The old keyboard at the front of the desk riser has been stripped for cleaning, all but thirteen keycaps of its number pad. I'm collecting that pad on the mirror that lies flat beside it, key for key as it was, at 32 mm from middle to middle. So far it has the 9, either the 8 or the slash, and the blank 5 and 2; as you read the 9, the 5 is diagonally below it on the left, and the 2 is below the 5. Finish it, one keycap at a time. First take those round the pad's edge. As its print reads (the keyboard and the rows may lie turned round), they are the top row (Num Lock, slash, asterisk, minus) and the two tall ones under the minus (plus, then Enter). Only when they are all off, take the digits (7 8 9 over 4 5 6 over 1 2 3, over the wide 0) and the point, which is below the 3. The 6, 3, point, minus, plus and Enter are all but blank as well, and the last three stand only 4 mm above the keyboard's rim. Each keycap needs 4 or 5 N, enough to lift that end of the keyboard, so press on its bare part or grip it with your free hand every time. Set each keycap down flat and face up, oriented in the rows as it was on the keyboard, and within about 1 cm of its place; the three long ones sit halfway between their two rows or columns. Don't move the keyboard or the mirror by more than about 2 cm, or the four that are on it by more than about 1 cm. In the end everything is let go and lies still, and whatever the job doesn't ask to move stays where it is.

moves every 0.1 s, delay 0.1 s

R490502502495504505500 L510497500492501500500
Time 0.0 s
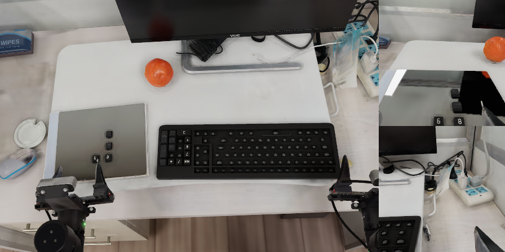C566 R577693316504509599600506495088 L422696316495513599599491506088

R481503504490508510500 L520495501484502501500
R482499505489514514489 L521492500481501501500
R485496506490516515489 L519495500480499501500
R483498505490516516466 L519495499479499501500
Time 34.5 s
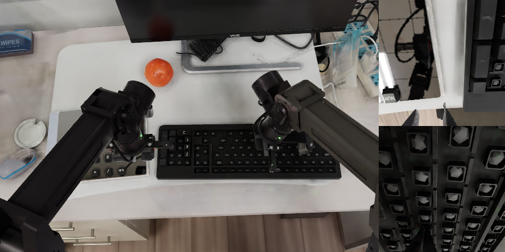C566 R523716331475597500498500400000 L457706321499600496600501499024

R496508498 L517500501
R496508499 L516501501498500500500
R497508498 L515502501
R497508498 L513501501498500500500
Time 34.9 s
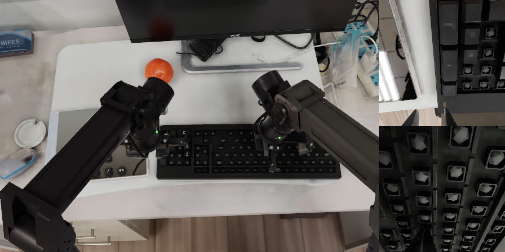C566 R523716331475597500498500400000 L463706322499600494600501498024

R496508499 L510501500
R496508498 L508501500
R497508498 L504503499
R496508498 L502506499
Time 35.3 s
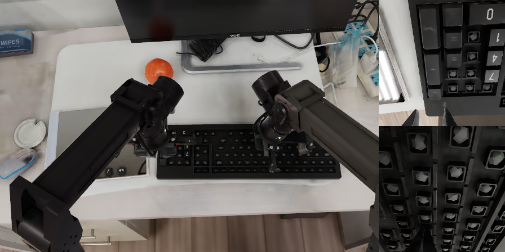C566 R523716331475597500498500400000 L466706322499600493600501498024

R496508498 L501508499499500500500
R496508498 L501508499
R497508499 L501505499
R497508498 L501503499
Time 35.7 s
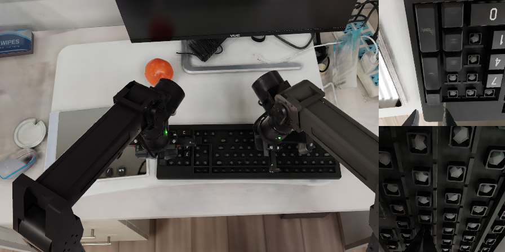C566 R523716331475597500498500400000 L466709322499600493600501498024

R496508498
R496508498
R497508498
R496508498
R496508498
R497508498
R496508498
R496508498
R496508498
R496508498
R496508498
R496508498 L500505500
R497508498 L500510500
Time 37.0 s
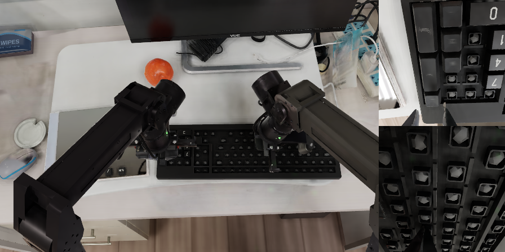C566 R523716331475597500498500400000 L467710322499600492600501498024

R496508498 L500512500
R496508498 L501510501
R497508498 L501507501
R497508498 L501506501
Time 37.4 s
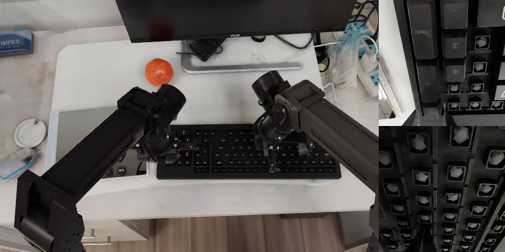C566 R523716331475597500498500400000 L466714321499600492600501498024

R496508498 L500504501
R496508498 L500503501
R497508499 L501502501500500500477
R497508498 L500503501500500500477
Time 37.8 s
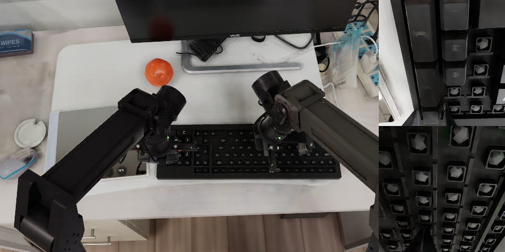C566 R523716331475597500498500400000 L467714321499600492600501498016

R496508498 L500502501500500500485
R496508498 L500502501500500500485
R497508498 L500502501500500500485
R496508498 L500498501
R496508498 L500495502
R497508499 L500490502
R496508499 L500486502
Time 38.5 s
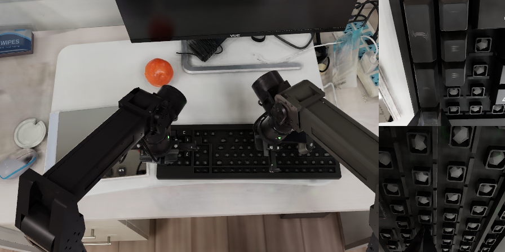C566 R523716331475597500498500400000 L467714321498600491600502498016

R497508498 L500479502
R497508498 L500473502
R496508499 L499481500
R496508498 L498489498
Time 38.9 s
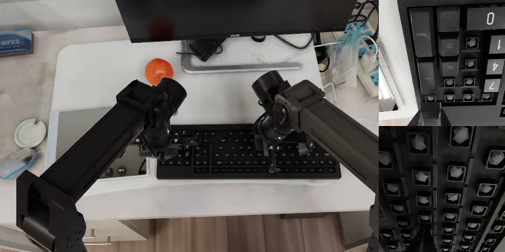C566 R523716331475597500498500400000 L467708323499600492600501498016

R497508498 L498494498
R497508498 L499494499
R496508498 L499494499
R497508498 L499495499
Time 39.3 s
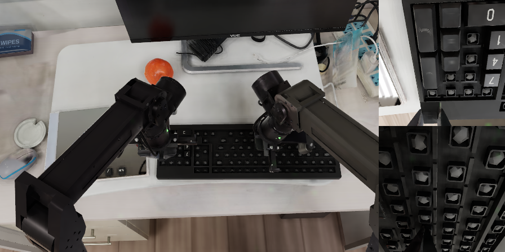C566 R523716331475597500498500400000 L467707322499600491600501498016

R496508498 L500497499
R496508498
R496508498
R497508498
R496508498
R496508498
R497508499
R497508498 L485498499501499500490
R496508498 L470496497
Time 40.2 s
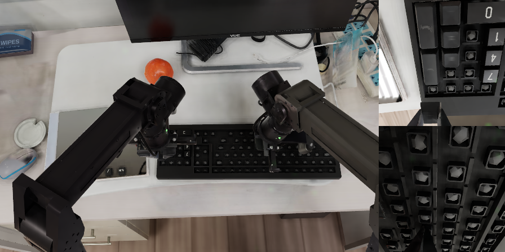C566 R523716331475597500498500400000 L466706321499600492600501498016

R496508498 L468496498502499500490
R497508498 L469500497
R497508499 L466502497501500501490
R496508498 L462503498
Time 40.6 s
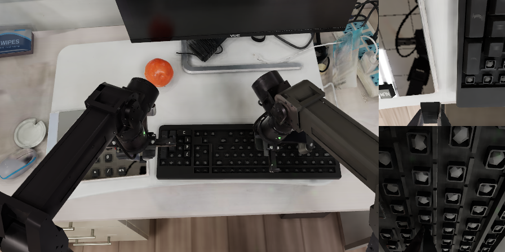C566 R523716331475597500498500400000 L452705320500600493600500501016

R497508498 L473502499501500500490
R496508499 L473503498
R496508499 L468505498502501500490
R497508498 L462505497
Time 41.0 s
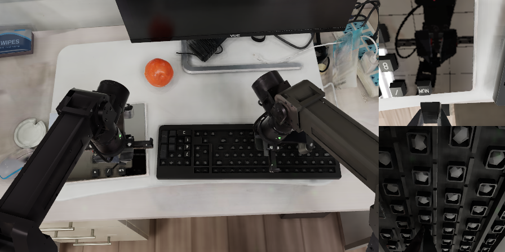C566 R523716331475597500498500400000 L440705319500600494600500503016

R497508498 L474504499
R496508499 L474506499501501501490
R496508498 L468508497
R497508498 L462509497501500500490
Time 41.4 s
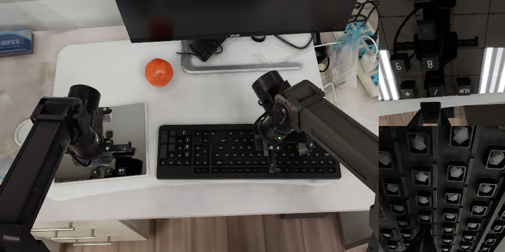C566 R523716331475597500498500400000 L429707318500600495600500504016

R496508498 L475506499
R496508498 L479511499502501500490
R497508498 L477516498502500500490
R496508498 L483518500
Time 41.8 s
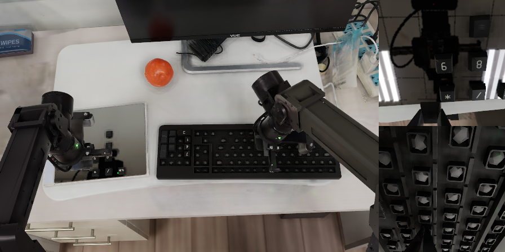C566 R523716331475597500498500400000 L418711317500600497600500505016

R496508498 L494516502
R497508499 L500514502
R496508498 L500511502
R496508498 L500508502
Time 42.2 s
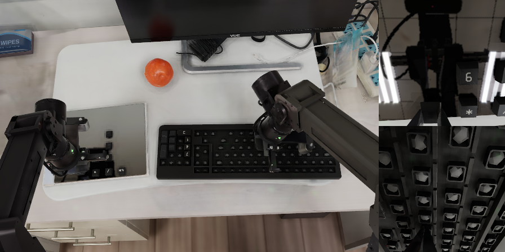C566 R523716331475597500498500400000 L417715317500600498600500505016

R497508498 L500507501
R497508498 L500505500500500500514
R496508499 L500504500500500500508
R496508499 L500503500500500500505
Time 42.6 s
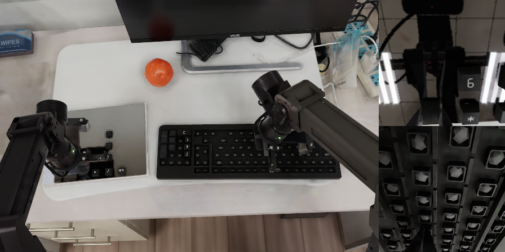C566 R523716331475597500498500400000 L417716317500600498600500505025

R497508498 L500503500
R497508498 L500502501
R496508498
R496508498 L500493500
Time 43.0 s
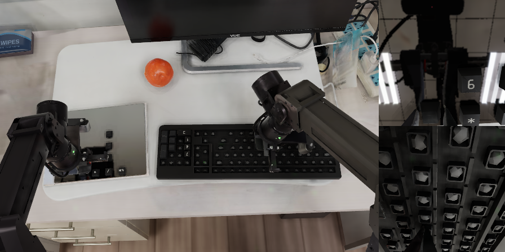C566 R523716331475597500498500400000 L417716317500600498600500505024

R497508498 L500484500
R496508498 L514481502499501500500
R496508498 L528482504498502500500
R497508499 L531486504497501499500
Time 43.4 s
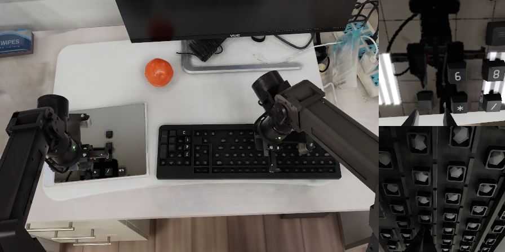C566 R523716331475597500498500400000 L422710319500600498600500502024

R496508498 L531491504497499500500
R497508498 L533493505
R497508498 L536494506498499500500
R496508498 L521496503
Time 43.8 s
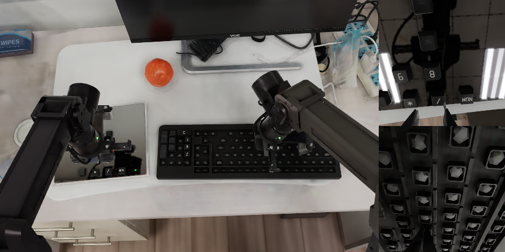C566 R523716331475597500498500400000 L435707321500600496600500500024

R496508498 L521497503
R497508498 L528497505498499501500
R497508498 L537497506
R496508498 L522498503
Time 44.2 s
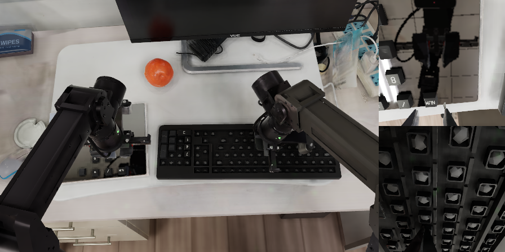C566 R523716331475597500498500400000 L446706324500600495600500500024

R497508498 L521499503499499500500
R497508498 L527499505
R496508499 L533499506498501500500
R496508498 L522499504
